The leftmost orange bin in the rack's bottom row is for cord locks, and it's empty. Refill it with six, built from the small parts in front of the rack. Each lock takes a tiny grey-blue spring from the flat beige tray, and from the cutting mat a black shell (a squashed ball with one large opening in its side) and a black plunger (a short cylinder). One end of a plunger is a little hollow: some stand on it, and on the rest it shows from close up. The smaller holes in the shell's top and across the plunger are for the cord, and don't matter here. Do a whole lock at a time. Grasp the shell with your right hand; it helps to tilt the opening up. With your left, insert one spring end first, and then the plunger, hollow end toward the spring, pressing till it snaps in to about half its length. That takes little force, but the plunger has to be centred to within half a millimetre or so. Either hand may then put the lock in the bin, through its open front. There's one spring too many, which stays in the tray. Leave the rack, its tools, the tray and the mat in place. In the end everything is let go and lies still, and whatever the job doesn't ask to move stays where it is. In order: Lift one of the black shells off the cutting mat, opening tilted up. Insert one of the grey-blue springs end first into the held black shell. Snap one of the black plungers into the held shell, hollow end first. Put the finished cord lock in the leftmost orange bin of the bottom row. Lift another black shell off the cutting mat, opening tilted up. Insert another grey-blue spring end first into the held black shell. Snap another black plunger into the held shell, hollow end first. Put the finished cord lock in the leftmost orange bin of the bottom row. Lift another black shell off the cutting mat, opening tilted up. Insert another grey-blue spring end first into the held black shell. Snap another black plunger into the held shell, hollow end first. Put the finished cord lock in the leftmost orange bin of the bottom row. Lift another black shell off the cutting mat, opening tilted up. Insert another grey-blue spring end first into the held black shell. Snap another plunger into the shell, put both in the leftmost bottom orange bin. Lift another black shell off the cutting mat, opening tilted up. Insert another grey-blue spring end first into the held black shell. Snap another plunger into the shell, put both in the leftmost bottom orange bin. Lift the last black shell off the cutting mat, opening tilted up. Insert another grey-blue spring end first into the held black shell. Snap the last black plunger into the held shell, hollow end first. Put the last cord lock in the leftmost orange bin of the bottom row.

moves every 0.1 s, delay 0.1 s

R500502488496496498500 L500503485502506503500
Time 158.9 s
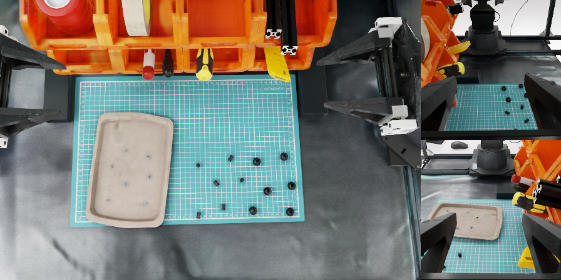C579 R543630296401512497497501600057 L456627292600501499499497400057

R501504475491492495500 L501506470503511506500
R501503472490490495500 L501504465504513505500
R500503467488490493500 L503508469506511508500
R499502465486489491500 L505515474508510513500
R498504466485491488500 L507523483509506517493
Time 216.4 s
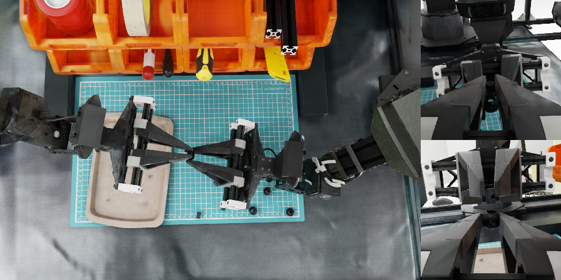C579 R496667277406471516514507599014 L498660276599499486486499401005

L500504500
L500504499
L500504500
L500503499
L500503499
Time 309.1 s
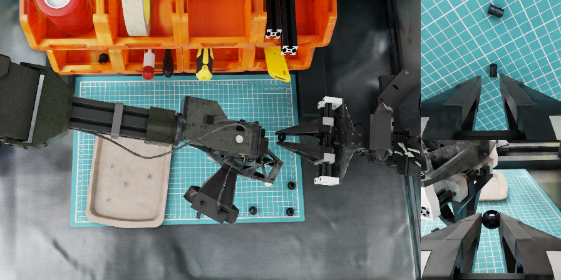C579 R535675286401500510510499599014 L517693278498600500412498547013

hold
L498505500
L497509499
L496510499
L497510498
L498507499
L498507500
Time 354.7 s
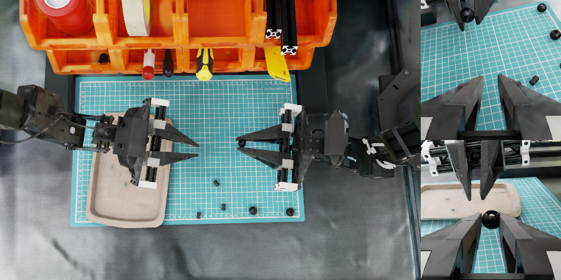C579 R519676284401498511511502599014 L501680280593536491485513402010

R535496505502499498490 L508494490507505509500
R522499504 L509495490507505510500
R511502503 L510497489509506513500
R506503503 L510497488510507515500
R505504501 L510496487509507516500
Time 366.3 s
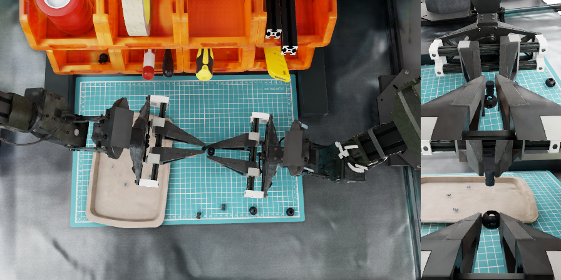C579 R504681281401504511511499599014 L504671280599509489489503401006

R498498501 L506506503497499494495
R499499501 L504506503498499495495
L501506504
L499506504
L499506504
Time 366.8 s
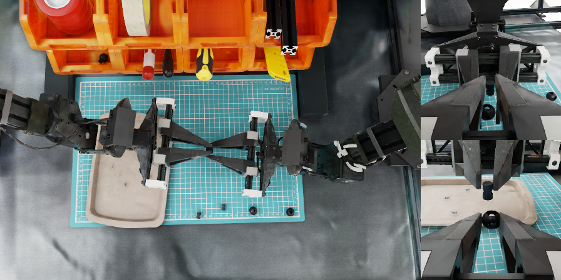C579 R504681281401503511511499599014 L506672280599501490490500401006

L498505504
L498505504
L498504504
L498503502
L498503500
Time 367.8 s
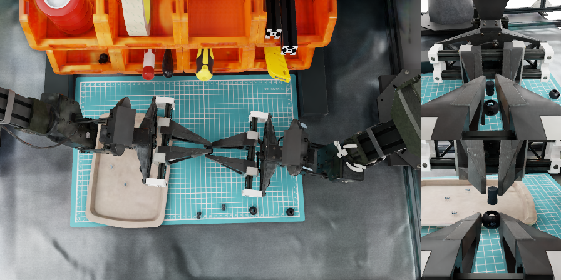C579 R504681281401503511511499599014 L506673281600501490490500400006

hold
L499503500
L499505499
L499506499
L499506499
L500504498
L500504498
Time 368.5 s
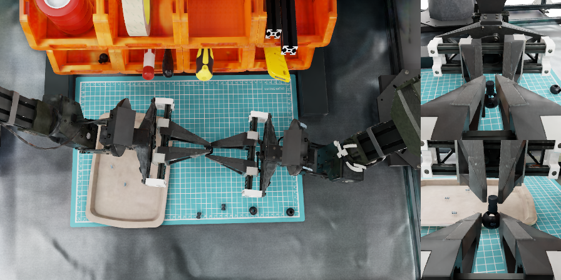C579 R504681281401503511511499599014 L506675281600502491491500400006

L500502498
L500503498
L500503498
L500503498
L499503498
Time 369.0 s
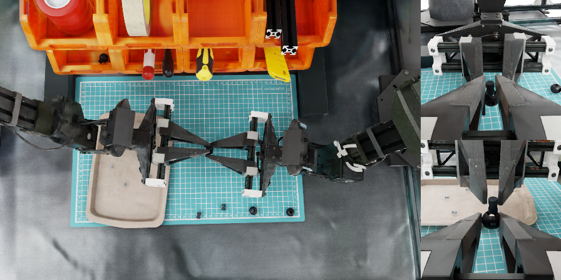C579 R504681281401503511511499599014 L506675281600501491491500400006

L499503498
L499504498
L500504499
L500503499
L500502498
R500498499 L500502499
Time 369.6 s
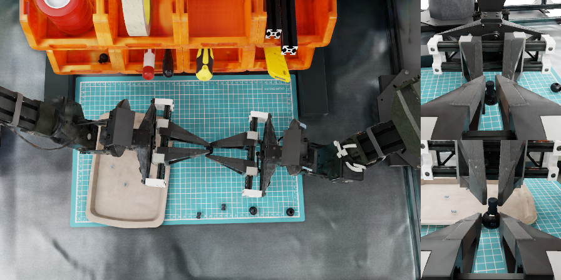C579 R504681281401503511511499599014 L505676281600501491491500400006

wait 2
L500501499
L500501498
L500501497
L501501496
L501501496
L502500495
L502501496
L502501496
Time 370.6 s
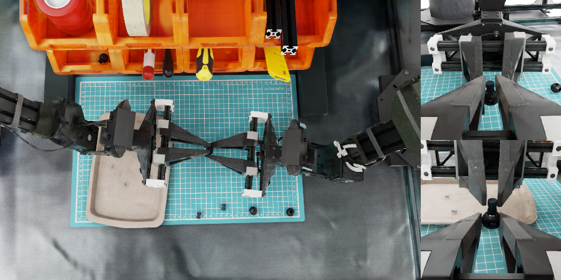C579 R504681281401503511511499599014 L506676280600501491491499400006

L502498497
L503496497
L503496497
L502496497
L502496497
L502496497
L502495497
L502496497
L502497498
L502497499
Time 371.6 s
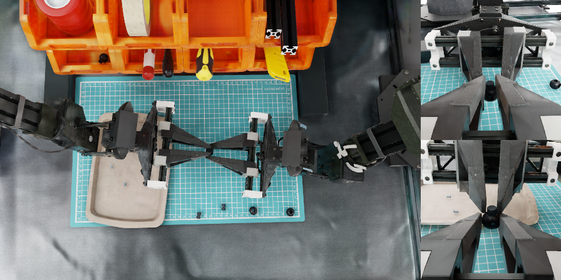C579 R504681280401503510510499599014 L506677280600502491491499400006

L502497499
R499499502 L501497499
L501497499
L501497499
L501497499
L501497499
L501497499
L501497499
R499500502501509500490 L501499499
R499500502501517500490 L501501499
R499500501500522501490 L501501498
R499500501499524501490 L500502498
R498502501499524501490 L500503498
R498503502499524501490 L499504498
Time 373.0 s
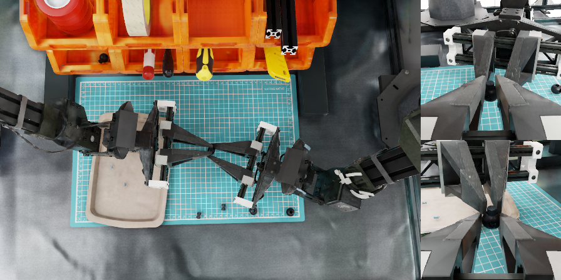C579 R505680281407503536536497593014 L507676280600500491491499400006

R497503501499524501490 L499504498
R498503501500524501490 L499504498
R498503500501524501490 L499503498
R498502501501524501490 L499503498
R497502500501515501490 L499503498
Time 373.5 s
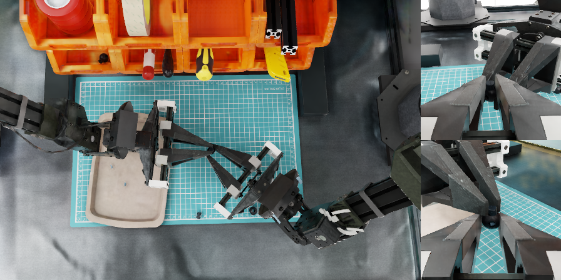C579 R505681282427503568568498573014 L507677280600500492492499400006

R497502500501506501490 L499503498
R497502500 L499503498
R496502499 L499504497
R496503499 L499504497
R496502499 L499504497
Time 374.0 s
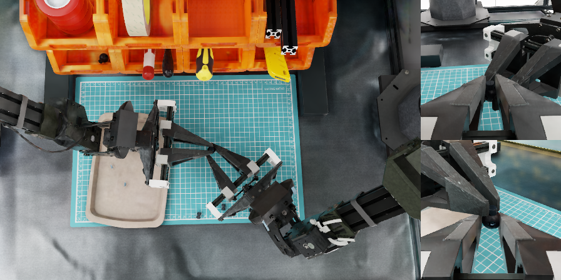C579 R505681282434503575575499566014 L507677281600500492492499400006

R496502498 L499503497
R497501499 L499502497
R497500499 L499502497
R497500499 L499502497
R497500499 L499502497
R497500499 L499502497
R497500499 L499502497
R497500499 L499502497
R497500499 L499502497
R497500499 L499502497
R497500499 L499501497
R497500499500499500515 L499501497
R497500499500499500515 L499502497
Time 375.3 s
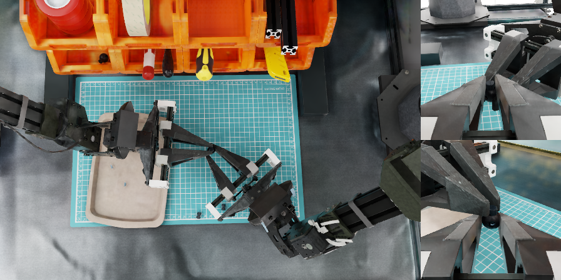C579 R505681282434502575575498566014 L507677280600501492492500400006

R498501499500499500511 L499501498
hold
L499502500
L499502500
L499502500
L499501499
L499499500
R507499492499493497500 L487494495495503507495
R513498483498485494500 L476487489490507512495
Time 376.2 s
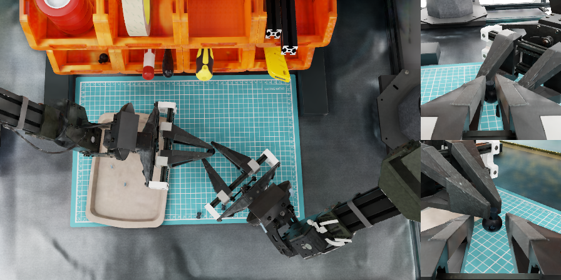C579 R504681281432502574574497568027 L506678279599503490490499400006

R519497478496480491500 L471482491488507516495
R524500477495479489500 L471482495488506517495
R522506483493480487500 L472485499490504519495
R515504486491480488500 L475483505492501519495
R513505487490480487500 L475482512495498520495
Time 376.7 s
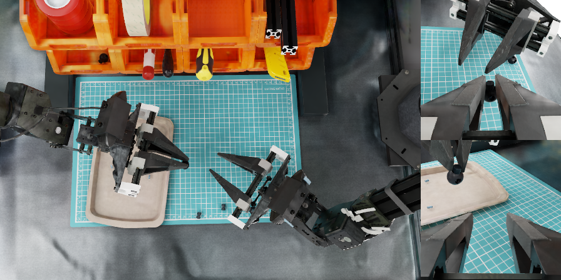C579 R508680275416516552552497585029 L495673274594527477483478404006

R513507489490481487500 L474482514497496521495
R513508491489483486500 L474483517499492520495
R513509491489483486500 L474484519501488519495
R514509491489483485500 L476484520501485517495
R515510490490483485500 L478483519500483515495
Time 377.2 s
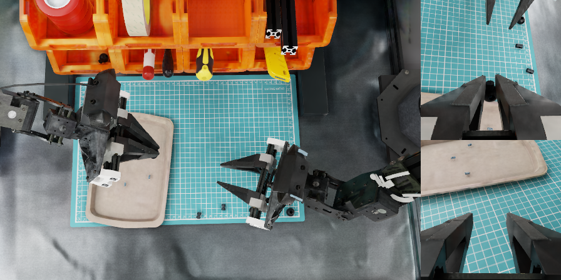C579 R510682271410536525529505596029 L484669278583554483499471404006

R515509489491483484500 L481481519500482512495
R516510488492483483500 L483481521502481511495
R517511488493484482500 L484481520504481509495
R517511487495483481500 L484482520505480509495
R518511488498483481500 L484482519506479507495
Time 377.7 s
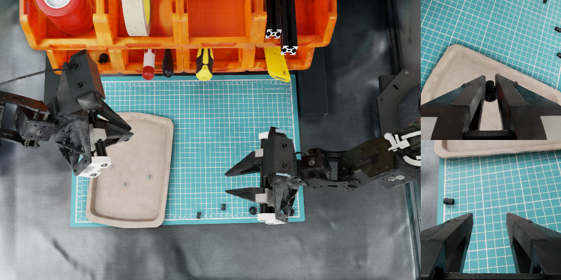C579 R514684266419558495505516599029 L472664286568573507534478409006

R516510488499483481500 L485482518507479505495
R513507485501483482500 L486483517507478503495
R513506485503483482500 L487484517508478501495
R513506485503483482500 L488484517508478499495
R512505485503483482500 L489485517509478498495
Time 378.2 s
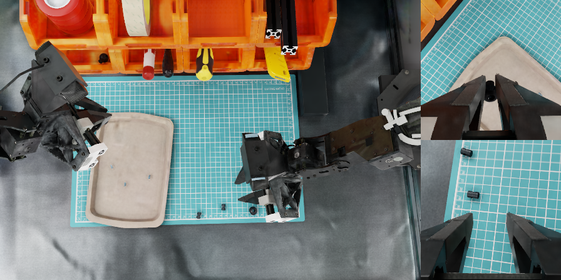C579 R519688263441578478485516598029 L463659293554576535563491423006

R513505486504483483500 L490487516510479497495
R512507487505483483500 L490488516511479496495
R513510486507483482500 L490488515513480495495
R513509487509483483500 L490488514514481494495
R513509487511484484500 L490489514515482493495
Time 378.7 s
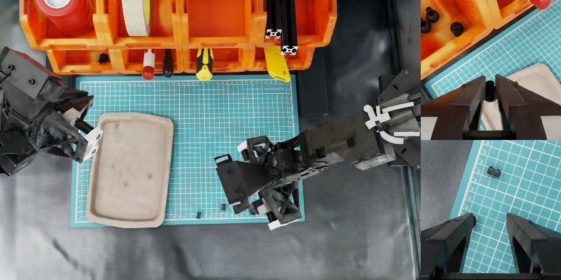C579 R522689260467591475465513593029 L457655299542566562584498446006

R514508485512484484500 L490489514516483493495
R514508484513483485500 L492491516517483494495
R515508484513483485500 L494492518517483494495
R514507485515485486500 L497493523516482495495
R514506484516486487500 L499494527516481497495
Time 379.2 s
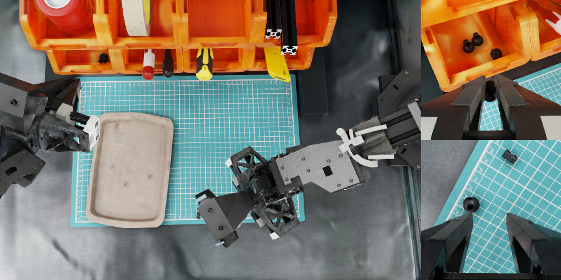C579 R524691258490599490448504585029 L452651305529545584595500468006

R513505486510490491500 L500495530514481497495
R511504487504494494500 L500496528513482498495
R508503490500497496500 L500496523510486498495
R508503491499498497500 L500501516507491498495
R508503491499498497500 L500505512504494498495
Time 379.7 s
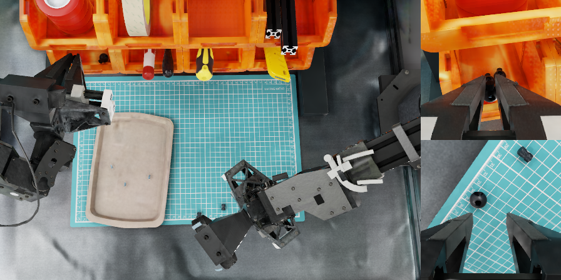C579 R525692257499600502440498580029 L452651314509528596599502490006

R508503491499498497500 L500506509502496498495
R507503491 L500506509502496499495
R505502493 L500507508502497499495
R503500496 L500508508502497499495
L499507508501497499495
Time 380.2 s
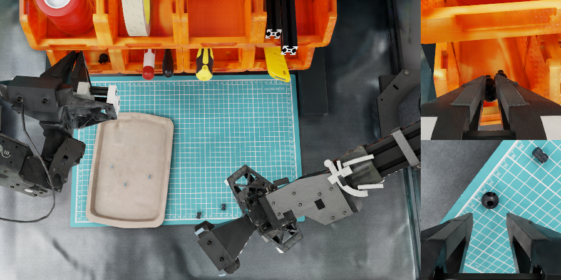C579 R527693255501600501439500579029 L452653316506525597600501493006

L498504508
L498502507
L497501506
L497501506
L497501506
L497501506
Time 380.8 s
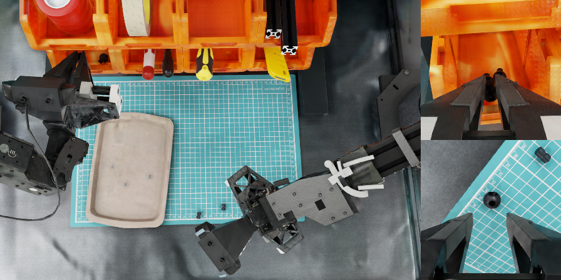C579 R527693255501600501439500579029 L453655317505525597600501494006

L498500505
L499500502
hold
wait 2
L500500501501500501514
L500500500501500500506
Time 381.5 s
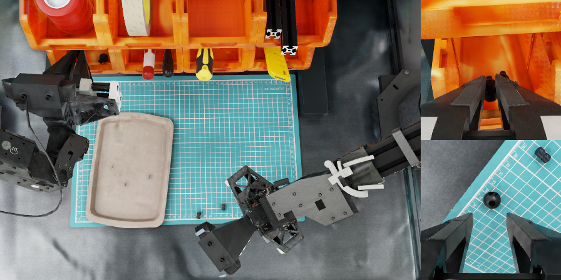C579 R527693255501600501439500579029 L452655318504525597600500496006

hold
hold
hold
hold
hold
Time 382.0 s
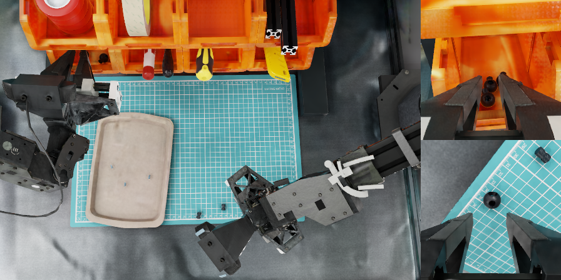C579 R527693255501600501439500579029 L452655318504524597600501496012

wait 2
L500492488497506499500
L500485476495511497500
L501488465494516502500
L502497461494518508500
L501504470494515514500
L501507478494512517500
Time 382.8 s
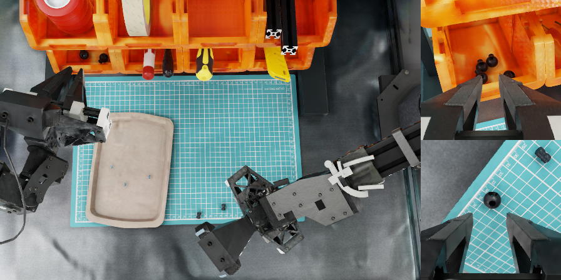C579 R527693255501600501439500579029 L452652307519530593597505478012

L501508486493509519500
L503509488493508519500
L504508489492508518500
L505507489492508518500
L505506490492508518500
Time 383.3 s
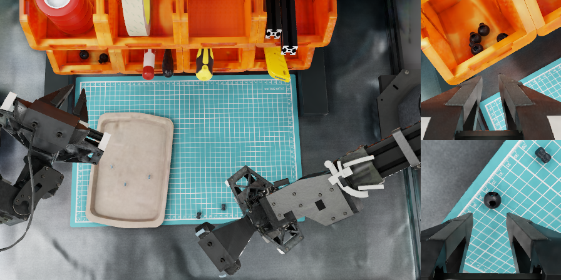C579 R527693254501600501439500579029 L452657302519544588587534464012

L505507490492509517500
L505507490491509516500
L505507490491510516500
L506506490491510516500
L506506490491510515500
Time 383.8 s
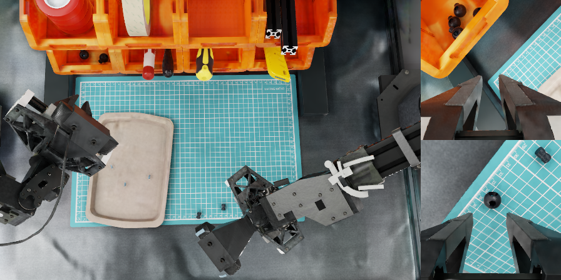C579 R527693254501600501439500579029 L452662299515558580567554449012

L506505491491510514500
L506505491492509511500
L505504492493508509500
L505503492493508508500
L506503492493509508500
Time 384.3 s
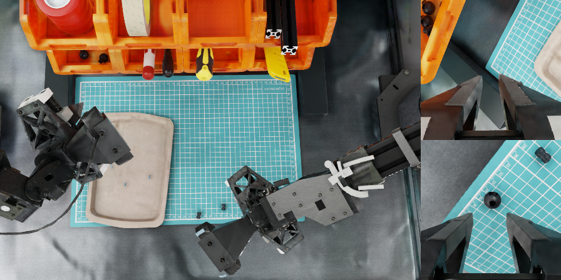C579 R527693254501600501439500579029 L453666296511568572545561435012

L506503492493508508500
L506500493495505504500
L506498495497502500500
L505497496
L505497496
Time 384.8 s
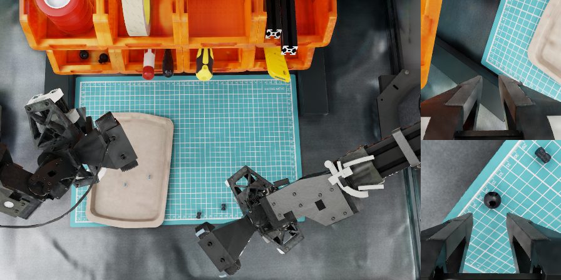C579 R527692254501600501439500579029 L453667295510573568533562429012

L505497496
L505497496
L504499497
L503499498
L502499499
hold
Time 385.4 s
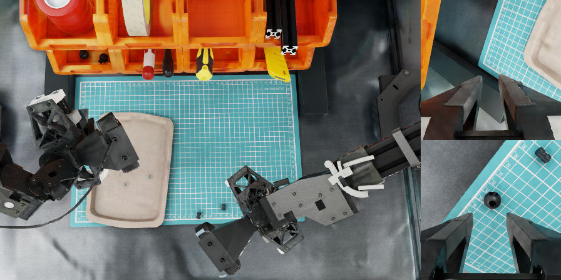C579 R527692254501600501439500579029 L454667294511573567534561428012

hold
L500504497497505506500
L501508495495511512500
L502510493493513514500
L502511494493513514500
L502511493492514514500
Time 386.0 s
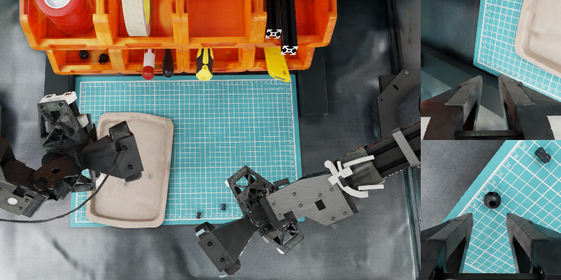C579 R527692254501600501439500579029 L455669292510579560515559421012

L502511493492514513500
L502512493492514512500
L502512492492515512500
L502512492492516512500
L502512492492516511500
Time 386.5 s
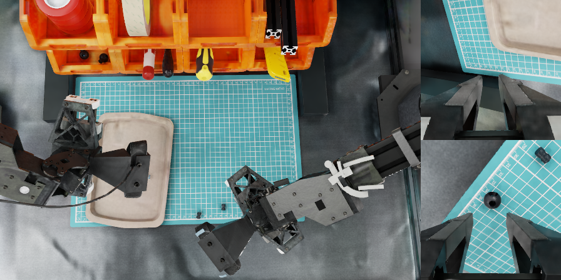C579 R527692254501600501439500579029 L455674288506587548482549415012

L502512492492516510500
L502512492491516510500
L502512491491516509500
L502512492491516509500
L502512491491517508500
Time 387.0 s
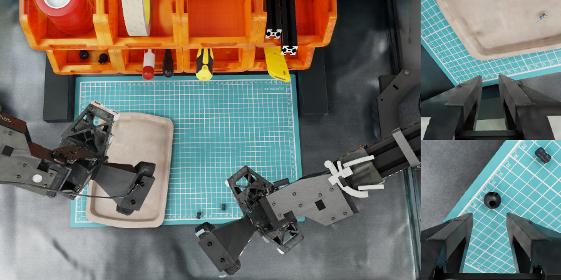C579 R527692254501600501439500579029 L456678285502593536451532419012

L503512491491517507500
L503512491491518506500
L502512491491518507500
L502513491491518506500
L502513491491518505500
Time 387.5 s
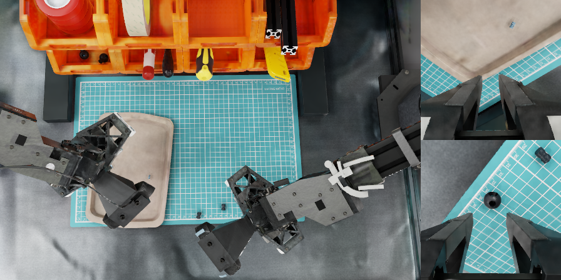C579 R527692254501600501439500579029 L457683281501597524428517433012

L502513491491518504500
L501513491491518504500
L499513492491517504500
L498513493492514504500
L498512494494511503500
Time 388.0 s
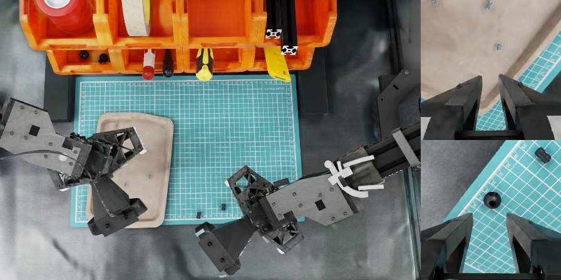C579 R527692254501600501439500579029 L459687277500600510409504459012

L497511495495510502504
L496510494495511502500
L496511495495511502500
L496510496495508502500
L496508498497503502500
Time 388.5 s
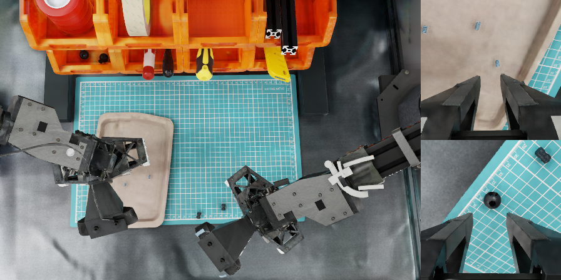C579 R527692254501600501439500579029 L460690275500600502403501477015

L495505500
L495504500
L495504500
L495504500
L496503501
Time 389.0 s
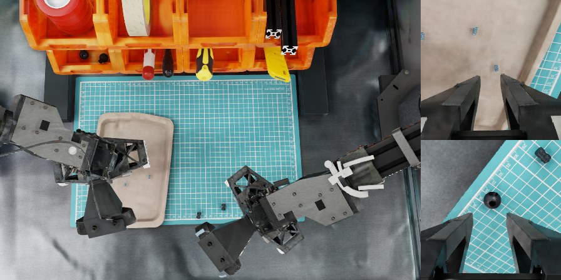C579 R527692254501600501439500579029 L460691274499600501402499479015

L497502501
hold
hold
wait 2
R499506500500503500500 L500503499500496500500
R498510500500505500500 L500505499500493500500
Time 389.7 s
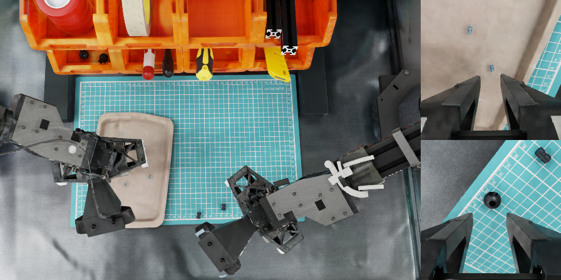C579 R527693254501600501439500579029 L459692274498600500402499478015

R499512500500506500500 L499507498500491500500
R500511500500506500500 L499506498500492500500
R501508501501503499500 L499504498500495500500
R502508501 L499505498500497500500
R503509501 L499507498500497500500
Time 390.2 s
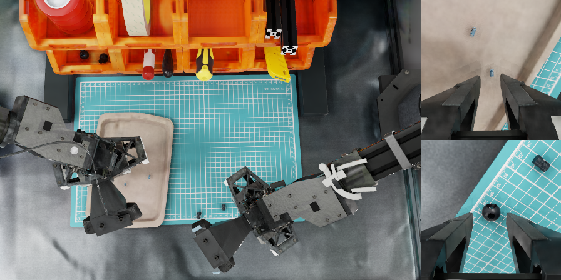C579 R526696254500600500444500583029 L459694274499600500405499469015

R502509501 L499508497500497500500
R502509501 L499507497
R502507502 L499504498
R503505502 L499501498
R504504501 L499501498
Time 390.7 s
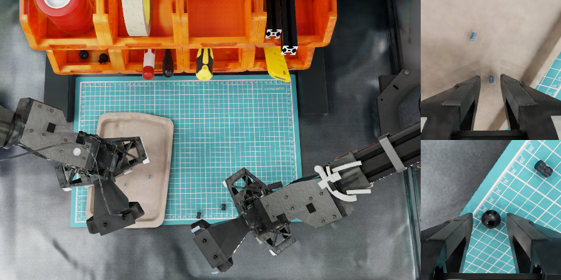C579 R526698254500600500444500583029 L459697274499600500406499466015

R503503501 L498501498
R504503502 L499500498
R503503502 L499500498
R502502501 L500500498
R502502501
hold
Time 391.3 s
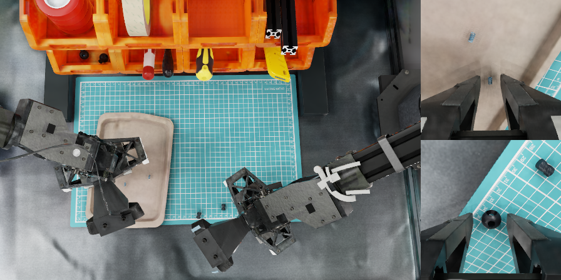C579 R526698254501600501444500583029 L459697274499600500406499466015

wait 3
L501501499
L500504499
L500505499
L501505499
L500504500
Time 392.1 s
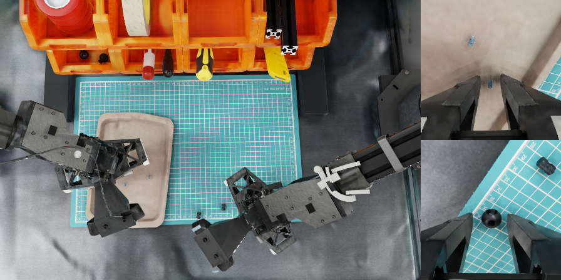C579 R527699254501600501444500583029 L459698274499600500406499466015

L499502500
R500499500500501500479 L499502500500499500484
R500499500500501500479 L500502500500499500484
R500500500500500500490 L498502500500500501495
R500500500500500501495 L497502500
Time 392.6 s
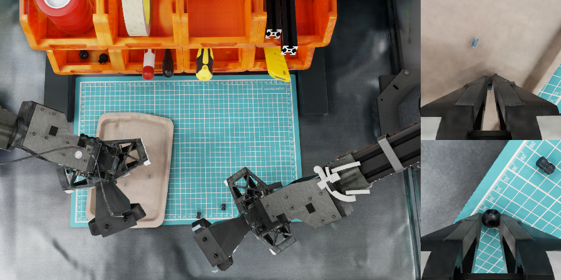C579 R527699254501600501445500583014 L459698274500600500406500465002

R500499500500500500495 L498502500
R500500500500500500495 L498502500
L498499500
L498495500
R500489499495502507490 L499485500498497494498
R498478499490504514490 L501476500496495486498
R494476502487507518490 L509473500495492479498
R489479506486509519490 L513475501494491478498
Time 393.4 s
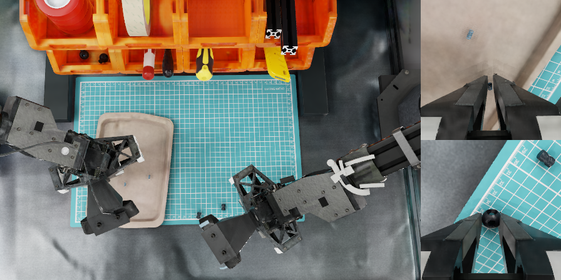C579 R527696254492600495446500584014 L458695274507600498408505461002

R486486512487512519490 L517481502494490479498
R485489515488513519490 L520484503493489480498
R485490515489513519490 L521486505493489481498
R485489514489512520490 L523485506492488480498
R484489515490513520490 L523485505492488480498
